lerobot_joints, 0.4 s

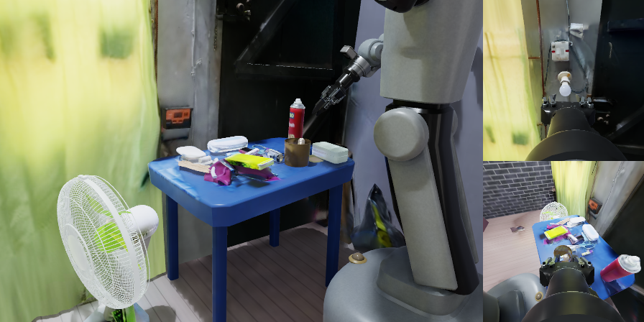R joints 16 28 -78 125 69 -23 6, 368 -18 186, 33 63 -71, 88 -47 0, 35. L joints -60 -25 49 -112 -121 32 -51, 603 238 777, 99 -10 -9, -10 -99 -3, 67. Camera -444 1125 448, 69 -66 -31, -69 -73 1
{"right_j1.pos": 15.8, "right_j2.pos": 27.7, "right_j3.pos": -78.2, "right_j4.pos": 125.1, "right_j5.pos": 68.7, "right_j6.pos": -22.6, "right_j7.pos": 6.1, "right_grip.pos": 35, "left_j1.pos": -60.3, "left_j2.pos": -25.4, "left_j3.pos": 49.1, "left_j4.pos": -111.6, "left_j5.pos": -120.8, "left_j6.pos": 31.9, "left_j7.pos": -51.3, "left_grip.pos": 66}

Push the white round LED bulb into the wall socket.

{"done": true}
